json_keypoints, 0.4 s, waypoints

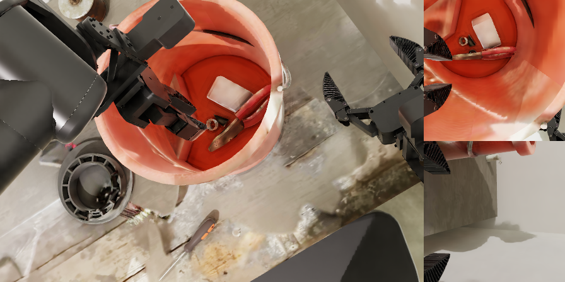R 477 -221 148, 95 15 -27, 16 -99 1, 105. L 452 58 213, -24 -23 -94, -91 -29 30, 33. Camera 284 -104 855, 19 21 -96, -30 -92 -26
{"right": {"points": [363.4, -239.0, 180.7, 467.3, -158.8, 147.7, 487.5, -282.4, 148.6]}, "left": {"points": [481.1, 84.9, 326.4, 428.3, 50.1, 221.0, 476.5, 65.5, 205.2]}}

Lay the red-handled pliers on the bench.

{"left": {"points": [494.0, 58.2, 178.3, 437.3, 22.6, 75.2, 484.3, 42.4, 56.7]}}
